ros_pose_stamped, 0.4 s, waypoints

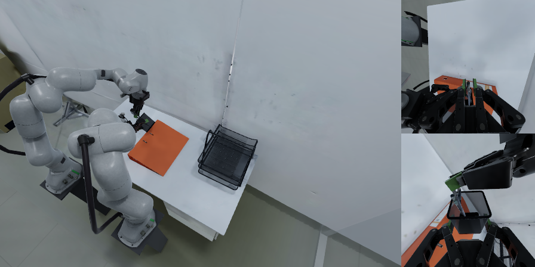R 479 6 174, 89 -9 -46, 36 -50 79, 77. L 510 100 182, -29 19 -94, 95 13 -27, 21. Camera -92 -736 1238, 52 28 -81, 48 -88 0
right_pose: {position: {x: 0.4795, y: 0.0063, z: 0.1739}, orientation: {x: 0.750, y: 0.406, z: 0.432, w: 0.292}}
right_gripper: {position: 0.0773}
left_pose: {position: {x: 0.5095, y: 0.0995, z: 0.1815}, orientation: {x: -0.657, y: -0.733, z: 0.027, w: 0.173}}
left_gripper: {position: 0.0215}

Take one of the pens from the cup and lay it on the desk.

right_pose: {position: {x: 0.4796, y: 0.0062, z: 0.1741}, orientation: {x: 0.750, y: 0.406, z: 0.432, w: 0.292}}
right_gripper: {position: 0.0376}
left_pose: {position: {x: 0.5048, y: 0.0990, z: 0.1799}, orientation: {x: -0.664, y: -0.729, z: 0.028, w: 0.164}}
left_gripper: {position: 0.0000}
